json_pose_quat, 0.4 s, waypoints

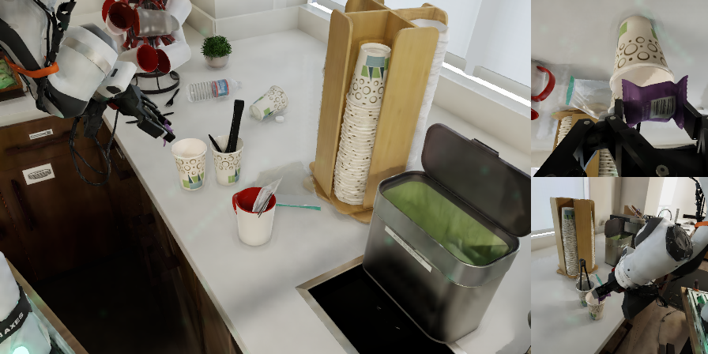R 504 190 172, 56 -31 -77, 50 87 1, 56. Camera -33 -613 749, 59 53 -61, 68 -73 1
{"arm": {"position": [0.504, 0.190, 0.172], "rotation": [0.328, 0.245, 0.909, -0.083], "gripper": 0.056}}

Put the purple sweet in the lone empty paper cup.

{"arm": {"position": [0.513, 0.189, 0.176], "rotation": [0.345, 0.245, 0.901, -0.095], "gripper": 0.016}}
